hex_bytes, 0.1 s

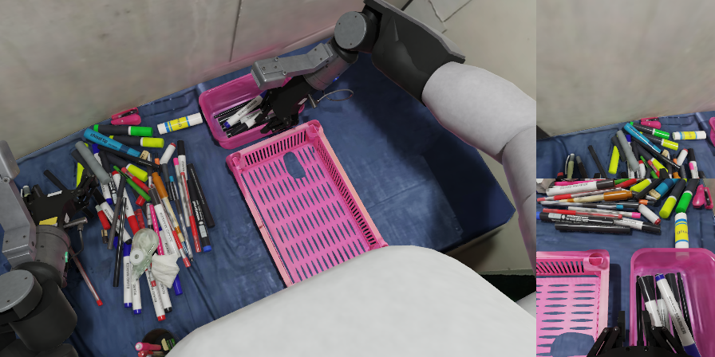R -8 845 424, -61 74 -27, -40 0 92, 19. L -317 694 243, -21 61 76, 96 -3 29, 70. Camera 906, 0 94 34, 100 0 0

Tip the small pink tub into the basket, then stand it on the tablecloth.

7D97FE822800800800BAE800800800800800800000
